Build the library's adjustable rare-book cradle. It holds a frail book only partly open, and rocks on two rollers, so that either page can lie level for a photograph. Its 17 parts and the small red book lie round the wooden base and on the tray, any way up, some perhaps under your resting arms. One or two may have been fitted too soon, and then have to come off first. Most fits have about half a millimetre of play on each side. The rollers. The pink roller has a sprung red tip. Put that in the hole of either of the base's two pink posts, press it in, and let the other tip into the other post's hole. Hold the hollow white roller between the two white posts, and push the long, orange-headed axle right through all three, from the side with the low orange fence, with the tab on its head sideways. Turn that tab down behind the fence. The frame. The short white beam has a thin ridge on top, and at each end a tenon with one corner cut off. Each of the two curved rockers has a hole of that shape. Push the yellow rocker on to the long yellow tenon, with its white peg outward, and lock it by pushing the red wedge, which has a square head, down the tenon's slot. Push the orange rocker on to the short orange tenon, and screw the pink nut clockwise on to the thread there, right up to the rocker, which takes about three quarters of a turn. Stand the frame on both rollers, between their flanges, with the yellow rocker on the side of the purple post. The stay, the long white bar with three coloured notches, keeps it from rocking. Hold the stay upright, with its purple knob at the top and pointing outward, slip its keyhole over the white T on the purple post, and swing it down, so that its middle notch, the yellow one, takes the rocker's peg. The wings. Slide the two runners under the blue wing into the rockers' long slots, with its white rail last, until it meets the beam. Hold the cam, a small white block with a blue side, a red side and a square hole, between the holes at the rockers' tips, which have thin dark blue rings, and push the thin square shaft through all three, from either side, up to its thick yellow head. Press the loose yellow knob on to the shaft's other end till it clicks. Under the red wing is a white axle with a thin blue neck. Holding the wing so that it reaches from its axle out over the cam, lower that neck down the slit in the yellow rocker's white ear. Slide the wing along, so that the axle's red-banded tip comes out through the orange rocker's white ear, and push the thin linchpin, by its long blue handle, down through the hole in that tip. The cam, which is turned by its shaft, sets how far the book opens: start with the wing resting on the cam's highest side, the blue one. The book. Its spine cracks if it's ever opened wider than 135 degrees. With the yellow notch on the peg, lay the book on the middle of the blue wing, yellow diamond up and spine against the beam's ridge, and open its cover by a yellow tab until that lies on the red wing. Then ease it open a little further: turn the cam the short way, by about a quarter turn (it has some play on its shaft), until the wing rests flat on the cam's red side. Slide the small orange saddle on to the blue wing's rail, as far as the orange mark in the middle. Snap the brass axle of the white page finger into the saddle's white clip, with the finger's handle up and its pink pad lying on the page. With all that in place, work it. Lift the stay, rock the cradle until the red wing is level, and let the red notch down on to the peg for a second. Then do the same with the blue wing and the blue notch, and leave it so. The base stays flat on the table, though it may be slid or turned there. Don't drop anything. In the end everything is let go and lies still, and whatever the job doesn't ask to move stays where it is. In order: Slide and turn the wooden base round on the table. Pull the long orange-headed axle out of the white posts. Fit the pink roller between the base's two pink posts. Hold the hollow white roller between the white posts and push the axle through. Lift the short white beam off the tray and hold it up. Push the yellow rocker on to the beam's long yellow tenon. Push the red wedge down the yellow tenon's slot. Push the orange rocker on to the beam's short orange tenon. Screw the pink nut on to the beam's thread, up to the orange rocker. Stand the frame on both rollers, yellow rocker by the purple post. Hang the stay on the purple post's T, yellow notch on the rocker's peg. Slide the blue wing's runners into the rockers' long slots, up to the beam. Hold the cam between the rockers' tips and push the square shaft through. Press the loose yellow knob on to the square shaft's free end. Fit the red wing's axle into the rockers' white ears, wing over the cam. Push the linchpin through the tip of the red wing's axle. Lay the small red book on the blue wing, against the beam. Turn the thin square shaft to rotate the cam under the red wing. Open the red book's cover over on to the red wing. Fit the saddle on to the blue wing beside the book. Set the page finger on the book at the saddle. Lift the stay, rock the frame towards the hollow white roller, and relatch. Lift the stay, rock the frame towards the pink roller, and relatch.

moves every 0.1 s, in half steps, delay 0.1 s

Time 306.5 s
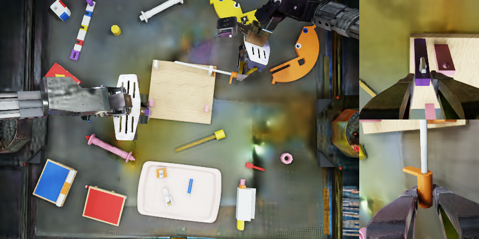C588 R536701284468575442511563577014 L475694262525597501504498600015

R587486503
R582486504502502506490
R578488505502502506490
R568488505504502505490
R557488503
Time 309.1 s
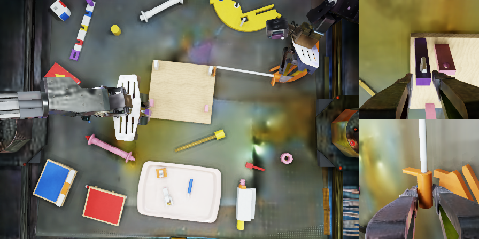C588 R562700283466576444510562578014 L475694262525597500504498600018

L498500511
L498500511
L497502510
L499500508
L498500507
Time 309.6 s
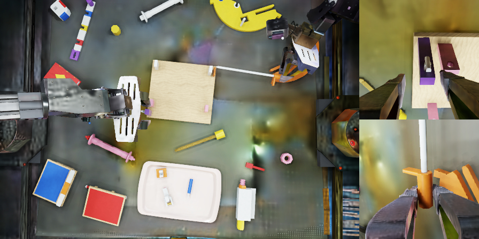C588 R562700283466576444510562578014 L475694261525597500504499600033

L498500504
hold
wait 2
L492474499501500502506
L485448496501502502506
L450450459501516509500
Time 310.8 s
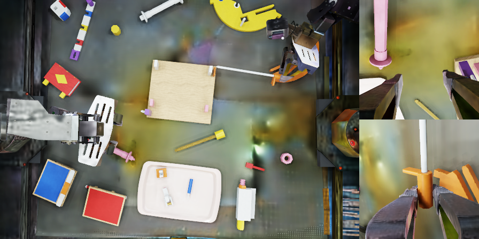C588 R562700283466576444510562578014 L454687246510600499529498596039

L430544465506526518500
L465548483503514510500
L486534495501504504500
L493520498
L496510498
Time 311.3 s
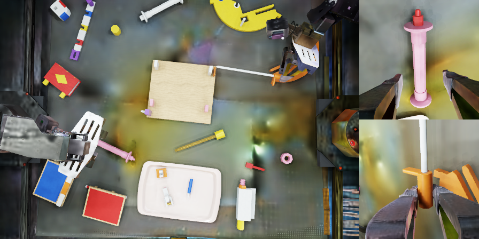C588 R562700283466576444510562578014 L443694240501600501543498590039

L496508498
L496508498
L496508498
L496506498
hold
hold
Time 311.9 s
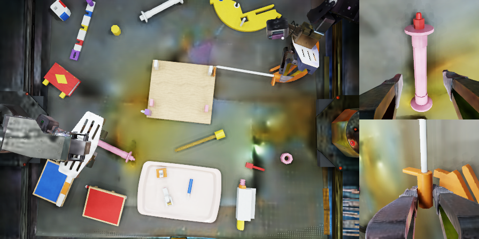C588 R562700283466576444510562578014 L442695240500600501543499590039

hold
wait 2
L501524502
L502548503
L502556503
L502552503
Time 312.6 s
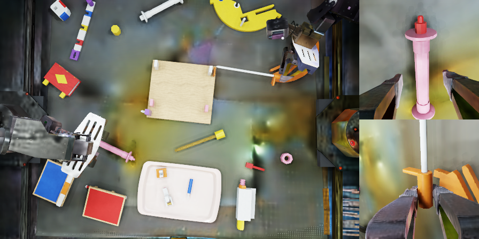C588 R562700283466576444510562578014 L442700240500600501544499590039

L501540502
L501530504
L501518504
L500512503
L500504503
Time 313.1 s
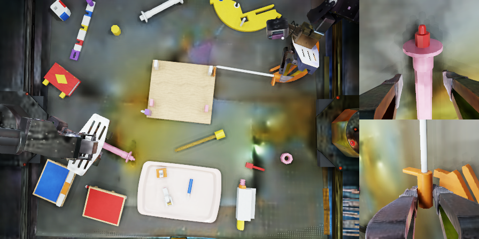C588 R562700283466576444510562578014 L442707239500600502544499590039

hold
hold
hold
L500500503501498502461
L502500503500498500461
L501500502500498500476
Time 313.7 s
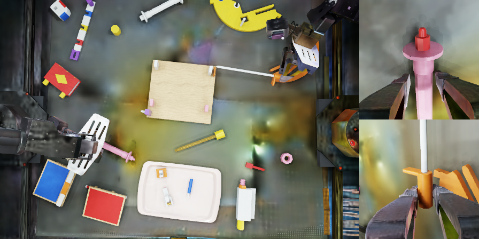C588 R562700283466576444510562578014 L442708240500600502544499590019

L503500500500498500486
L501500502500498500486
L503500500500498500486
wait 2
L506470501
L508440501
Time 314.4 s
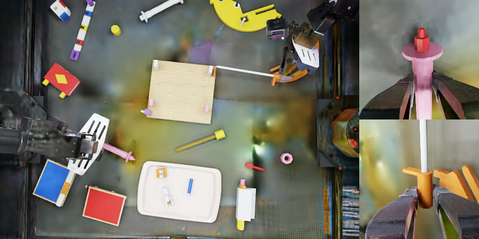C588 R562700283466576444510562578014 L442708240499600502543499590014

L546410509498494494490
L583394516497488490490
L615400532496482488490
L628410543495480486490
L634436558497478485490
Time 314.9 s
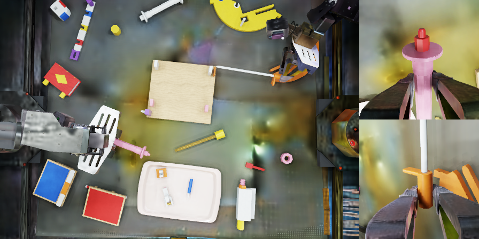C588 R562700283466576444510562578014 L456690244503600500535499594014

L637454568495476484490
L635484580497476482490
L632506589497478482490
L607534578498482484490
L582552564498486487490
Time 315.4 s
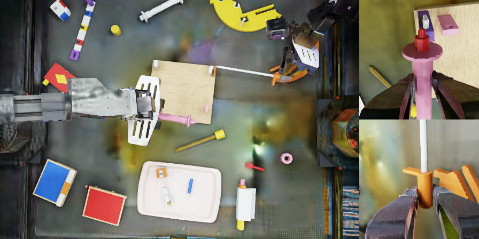C588 R562700283466576444510562578014 L484688261512599500516498599014

L548550535500494490490
L524540512501500494490
L513516498
L506502495
L504494495
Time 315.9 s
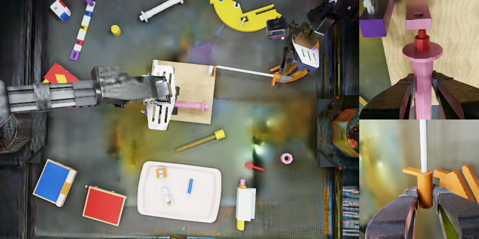C588 R562700283466576444510562578014 L491698268516599500511498599014

L504492495
L501492494
L502492496
L500494497
L500494497
L503494498
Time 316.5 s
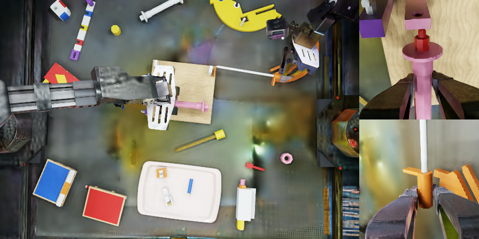C588 R562700283466576444510562578014 L492698268516599500511498599014

L503496498
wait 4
L499502498
L495506496501500502490
L490508497
L483508500501498504490
L481508504
L479508505499498506490
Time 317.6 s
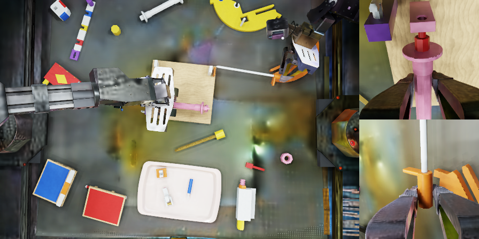C588 R562700283466576444510562578014 L491698267516599500512498599014

L485506503
L482508503500498507490
L481508501500498507490
L484510502501498512490
L487510502501498514490
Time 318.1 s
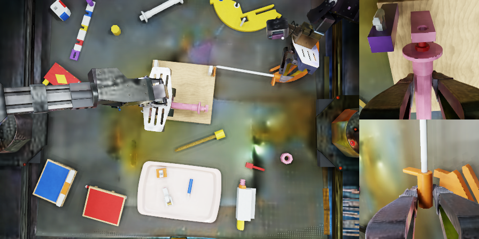C588 R562700283466576444510562578014 L488699267513599501512498599014

L493510500502498516490
L494510499500498517490
L496510501500498517490
L497510500502500516490
L497508500501500512490
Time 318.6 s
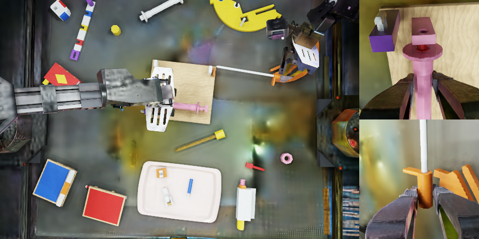C588 R562700283466576444510562578014 L487700267504600501512498599014

L497508500500500507490
L498508501
L498508501
L497506500
L497508500
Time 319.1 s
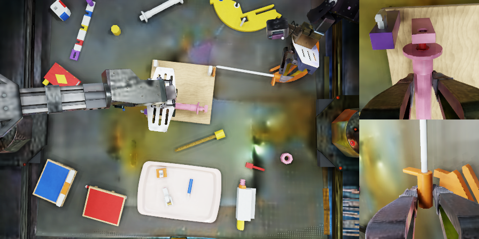C588 R562700283466576444510562578014 L487700267501600501512499599014

L498506501
L497506500
L497504500
L497504500
hold
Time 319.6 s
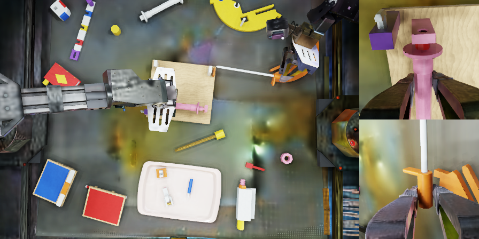C588 R562700283466576444510562578014 L487700267500600502512498599014

L497504500
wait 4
L497504500
hold
L497506500501498509490
L498508501502496516490
L498506501502498513490
L500506500500498507490
L498506501
L500506500
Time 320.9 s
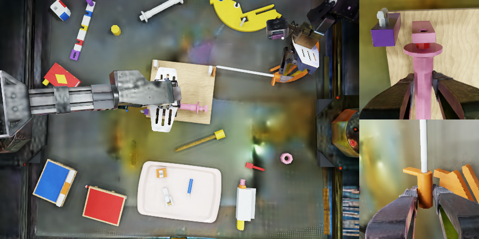C588 R562700283466576444510562578014 L487700267494600502511498599014

L500506500
L500506500
L500506500
L500506500
L501506502
L500506500
L501506502
L501506502
L501506502
L500508500500500507490
L498510501502498513490
L498510501501498512490
L498512501500500507490
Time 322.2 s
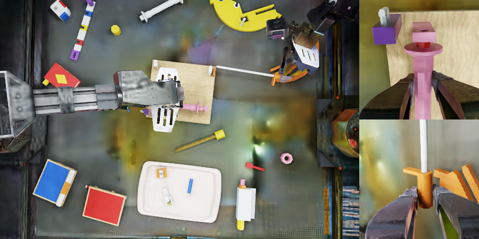C588 R562700283466576444510562578014 L487700267490599503510498599014

L500512500
L500510500
L500510500
L500512500
L500512500
L500512500
L500512500
L500512500
L500512500
L498512501
L500512500
L498512501
L498512501
L498516501501500512490
L498518501503500518490
L497518502503500515490
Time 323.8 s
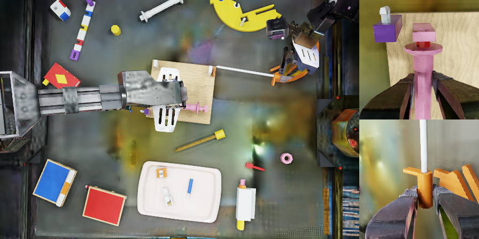C588 R562700283466576444510562578014 L487700267486599503510499600014

L497518502501500509490
L498516501
L498518501
L498518501
L498516501
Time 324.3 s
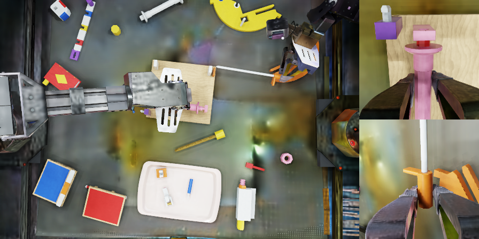C588 R562700283466576444510562578014 L487700267482598504509498600014

L498516501
L498516501
L498516501
L498516501
L498516501
L498516501
L498516501
L497520502500500510490
L495522504501500519490
L496522501502500516490
L497522502501500509490
L497522502
L497522502
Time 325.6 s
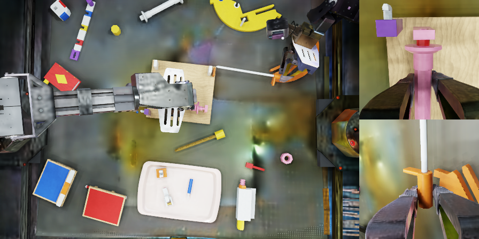C588 R562700283466576444510562578014 L486700267476597504509498600014

L497522502
L497522502
L497522502
L497522502
L497522502
L497522502
L497522502
L496522501
L497522502
L497522502500500507490
L496524501500500510490
L496524501501500509490
L497524502500500507490
L497524502
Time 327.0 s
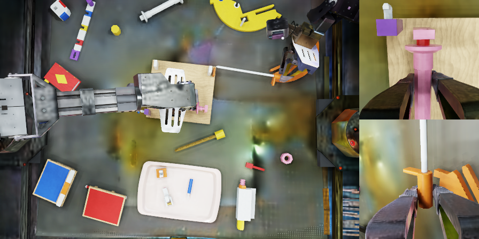C588 R562700283466576444510562578014 L486700267474596504509498600014

L496524501
L497524502
L497524502
L497524502
L496524501
L496524501
L497524502
L496524501
L496524501
L497524502
L497524502
L492528503500498517490
L491534504502496530490
L491534504503498528490
L492532503502498516490
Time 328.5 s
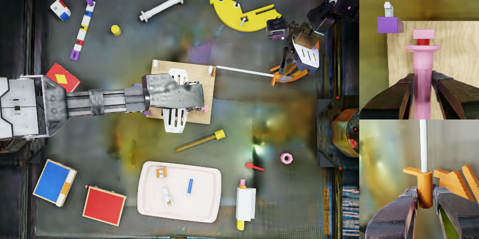C588 R562700283466576444510562578014 L486700267466594505508498600015

L494532502500500507490
L494532502
L497522502
L500500500
L500500500
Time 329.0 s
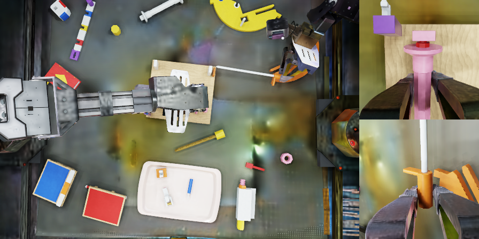C588 R562700283466576444510562578014 L485703268461592505508498600014

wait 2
L497500502499500496490
L498498504500500493490
L498496504499500488490
L498494501498500487490
L498492501497498485490
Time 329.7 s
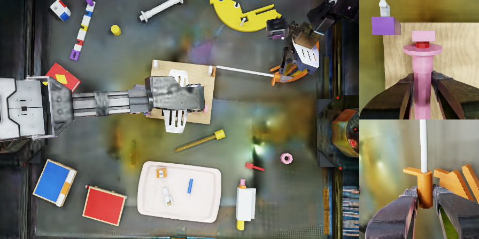C588 R562700283466576444510562578014 L485703268466594506509497600014

L500490500495500484490
L500488500497500485490
L500490500496500488490
L501490502497500492490
L501490502
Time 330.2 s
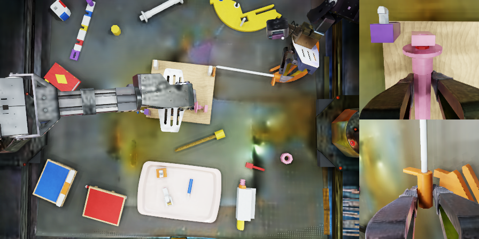C588 R562700283466576444510562578014 L485703268474597505508497600014

L500492500
L498490501
L498492501
L500494500
L500494500
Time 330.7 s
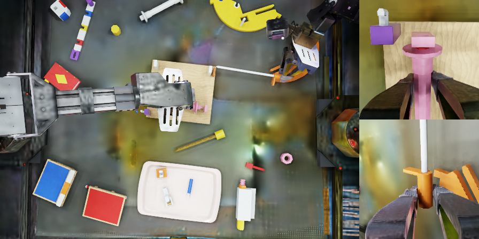C588 R562700283466576444510562578014 L485703268475597504508498600014

L500494500
L500494500
L500494500
L500494500
L500494503
L500494500
L500494500
L500496500
hold
L500496500
hold
L503496500
L503496500
L503496500501500494490
L503494500500502490490
L504494499499502488490
L506494501499502488490
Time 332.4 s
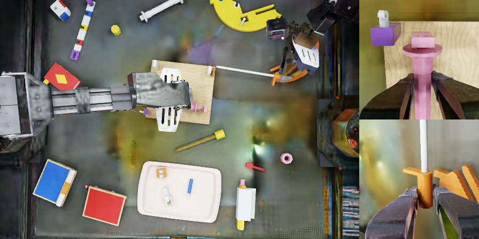C588 R562700283466576444510562578014 L485702268478597504508498600014

L506494501500502490490
L506496501500500493490
L504498499
L504496499
L504498499
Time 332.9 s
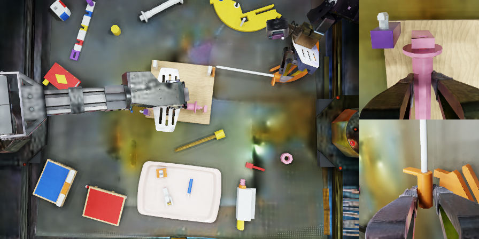C588 R562700283466576444510562578014 L485702268482598503508498600014

L504498502
hold
hold
hold
hold
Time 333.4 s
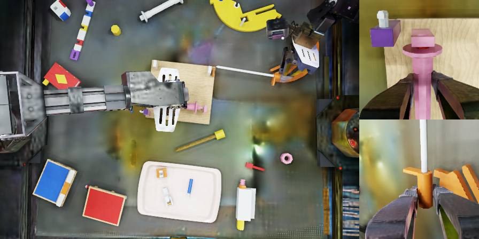C588 R562700283466576444510562578014 L485701268483598503508498600014

L502500499501502502490
L506502498501504504490
L506502498
L509504499
L509506499500500500490
L507506500501500494490
L508506497500500497490
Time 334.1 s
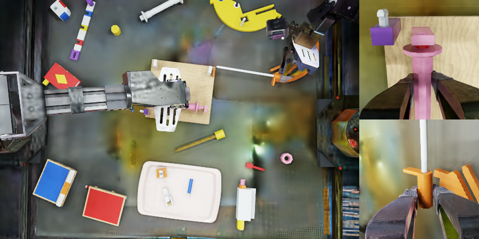C588 R562700283466576444510562578014 L486701268482598503509499600014

L508506497
L510502497
L512504496
L513504498
L513504498
L512506496
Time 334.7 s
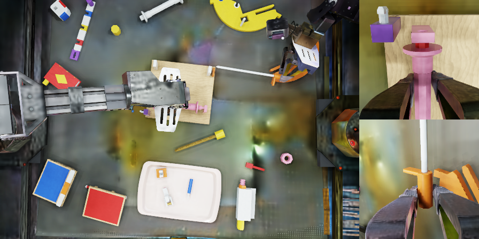C588 R562700283466576444510562578014 L486701267483598503509499600014

L513506498
L513506498
L513504498
L512504499
L509504499
